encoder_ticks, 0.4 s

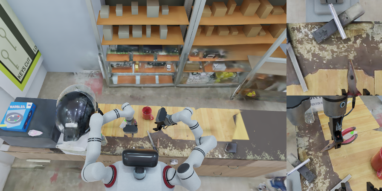R joints 50 80 -88 -94 -97 -99 156, 359 -102 199, 13 49 -86, 97 -26 0, 44. L joints 91 83 -27 61 75 74 -53, 371 72 91, -1 -6 -100, 1 100 -6, 35. Camera -138 -9 1342, 55 0 -83, 2 -100 1
2621,2963,1042,975,949,916,3820,44,3081,2988,1743,2747,2896,2896,1446,35

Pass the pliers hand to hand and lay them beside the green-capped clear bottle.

2621,2963,1042,975,950,916,3820,45,3055,2967,1841,2848,2965,2870,1717,0
